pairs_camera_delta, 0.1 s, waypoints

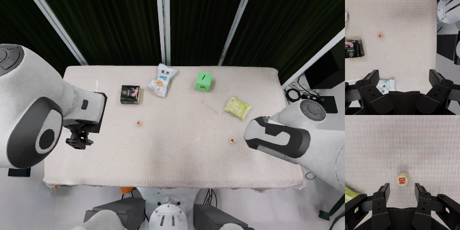R 378 96 804, 0 34 94, -6 94 -34, 44. L -239 37 557, 0 34 94, -9 94 -34, 85. Camera 853, 0 -35 -94

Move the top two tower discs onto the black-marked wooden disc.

R: position x=+8 y=-1 z=-1 rotation rx=-1.0 ry=-0.6 rz=-0.3 grip=-1
